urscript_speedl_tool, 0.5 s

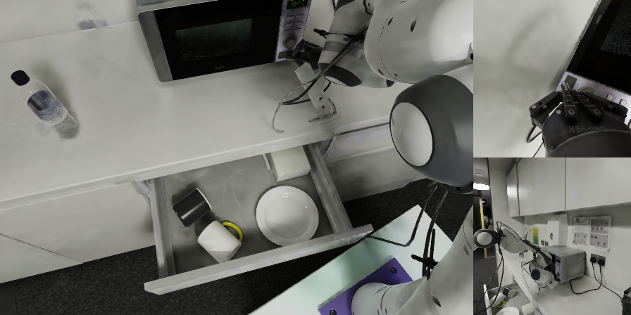R 160 674 698, -53 53 66, -53 -82 23, 0. Camera 1118, -1 89 46, 100 1 0

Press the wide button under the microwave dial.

speedl(in_tool([-0.017, 0.006, 0.020, 0.00, 0.00, 0.00]), a=5)
rq_move(255)
